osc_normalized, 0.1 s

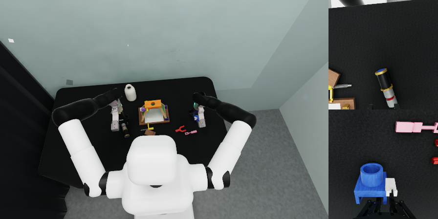R 510 -273 42, 16 3 -99, -17 99 1, 15. L 434 221 105, -16 -5 -99, -3 100 -5, 42. Camera -132 -21 1238, 50 -3 -87, -6 -100 0

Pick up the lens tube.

[0.000, 0.000, 0.000, 0.000, 0.000, 0.000, 0.61, 0.005, 0.011, -0.024, -0.001, 0.008, 0.066, -0.15]
